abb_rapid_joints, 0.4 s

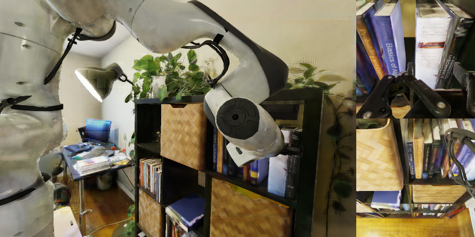R joints -31 7 -10 -126 115 139 45, 576 -368 522, 94 -3 -34, -4 -100 -1, 68. Camera 16 -450 653, 72 69 -7, 69 -73 2
MoveAbsJ [-30.9,6.9,-10.0,-126.3,114.7,139.0,44.9], vmax, fine, tool0;
g_MoveTo 68.0;

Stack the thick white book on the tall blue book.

MoveAbsJ [-30.3,8.8,-10.0,-124.6,115.6,139.0,44.2], vmax, fine, tool0;
g_MoveTo 67.6;
